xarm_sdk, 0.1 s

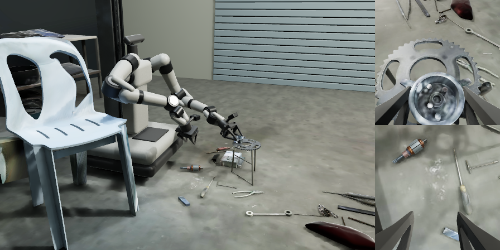R 386 -157 268, 10 40 -91, 97 -25 0, 49. L 591 71 230, 82 -34 -45, -39 -92 -1, 56. Camera 920 -1650 937, -32 88 -34, 94 35 0
right.set_servo_cartesian([386.0, -156.6, 268.3, -179.8, -24.6, 75.3])
right.set_gripper_position(467)
left.set_servo_cartesian([591.4, 71.0, 230.1, -178.4, -63.2, -24.5])
left.set_gripper_position(533)

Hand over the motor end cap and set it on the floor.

right.set_servo_cartesian([385.9, -156.7, 268.2, -179.8, -24.6, 75.2])
right.set_gripper_position(472)
left.set_servo_cartesian([589.6, 68.0, 228.4, -179.0, -62.9, -24.5])
left.set_gripper_position(425)
